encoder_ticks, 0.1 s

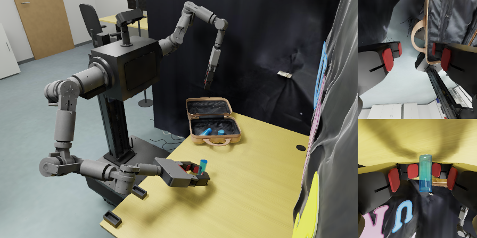R joints -70 56 67 -84 86 54 110, 567 -99 39, 41 75 -51, -90 41 -12, 5. L joints -132 27 151 -110 -118 76 -21, 175 614 147, -9 -24 -97, 45 -88 18, 106. Camera 933 -889 978, -46 68 -56, 83 56 0
1247,2688,2813,1087,3031,2664,3295,5,547,2353,3767,795,709,2911,1812,106

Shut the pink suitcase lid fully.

1261,2693,2813,1090,3032,2673,3306,0,538,2409,3811,798,688,2883,1786,106
